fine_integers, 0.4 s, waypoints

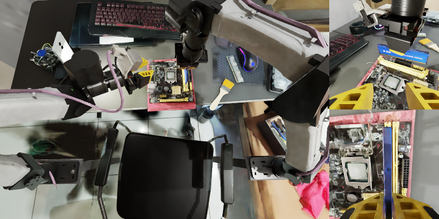R 362 -84 83, 8 4 -100, 1 -100 -4, 6. L 321 51 137, 48 -84 -25, -87 -49 -6, 34. Camera 58 2 552, 28 -1 -96, -2 -100 0
36207,-8432,8262,-30951,-62,-1214,642,32115,5110,13744,17935,-11072,14385,3395

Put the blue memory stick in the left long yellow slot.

36277,-8384,6875,-31014,-291,-910,0,35592,4326,10502,16732,-13858,10984,3548
